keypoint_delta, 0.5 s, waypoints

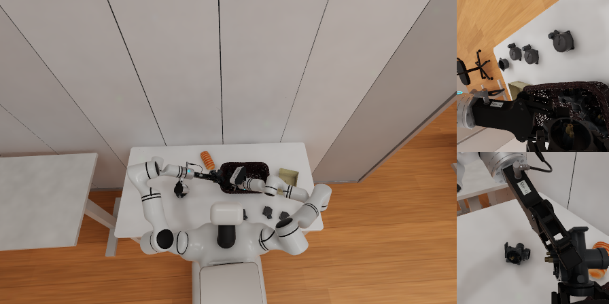R -27 1236 555, -69 62 37, 48 0 88, 35. L -70 1206 556, 81 58 10, -58 75 31, 62. Camera 1444, 0 86 51, 100 0 0

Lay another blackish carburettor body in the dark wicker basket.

R518489525581555518548552457 L460476493489508506499507501
